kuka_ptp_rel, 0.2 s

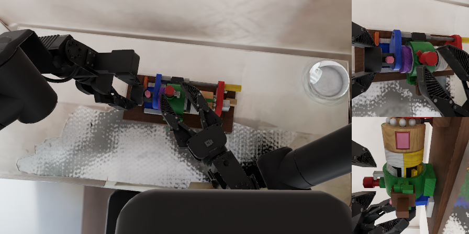R joints -67 -22 144 -103 138 45 79, 337 64 127, 80 59 -11, -59 81 1, 44. L joints 157 122 134 -120 -1 39 -62, 346 155 68, -2 -47 -88, -100 4 0, 44. Camera 135 36 855, 21 2 -98, 9 -100 0

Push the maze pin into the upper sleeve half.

R: PTP_REL {A1 -3.80, A2 -0.85, A3 1.99, A4 -3.25, A5 -2.51, A6 -1.61, A7 -3.26}
R: GRIP(44.3)
L: GRIP(0.0)
